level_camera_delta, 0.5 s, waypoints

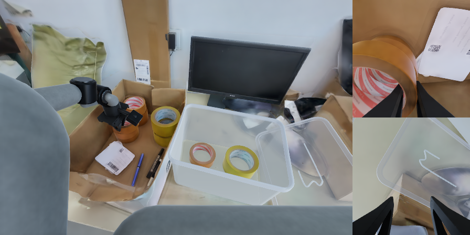R 451 334 200, 0 100 0, -46 0 89, 44. L -222 518 449, 0 100 1, -38 1 -93, 15. Base. Camera 620, 0 72 70, 100 0 0

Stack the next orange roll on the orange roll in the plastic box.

R500500500500500500501 L508485486495500498485 B500500500
